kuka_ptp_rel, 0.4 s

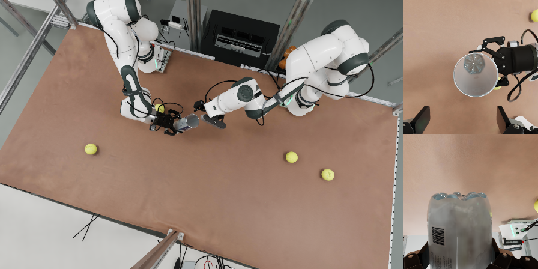R joints 10 14 16 -135 85 127 40, 400 -127 169, -15 85 -50, -99 -15 4, 76. L joints -26 3 -30 -120 -23 146 -39, 355 -25 329, 5 -49 -87, 0 -87 49, 89. Camera 779 107 1433, -28 -9 -96, -30 95 0

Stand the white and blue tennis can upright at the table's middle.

R: PTP_REL {A1 0.53, A2 0.28, A3 0.44, A4 0.22, A5 0.82, A6 0.37, A7 0.08}
R: GRIP(36.4)
L: PTP_REL {A1 -0.60, A2 1.28, A3 0.00, A4 0.25, A5 0.93, A6 1.12, A7 -0.82}
